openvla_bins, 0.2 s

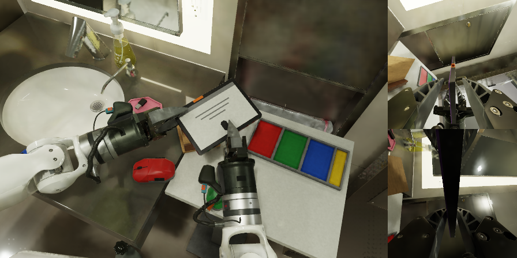R 81 -8 638, -7 -94 33, 2 -33 -94, 11. L -27 -30 642, 92 -37 16, 3 -32 -95, 42. Camera 705, 0 -57 -83

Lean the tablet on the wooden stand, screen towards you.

128 128 128 128 128 128 0 133 126 129 128 128 128 123
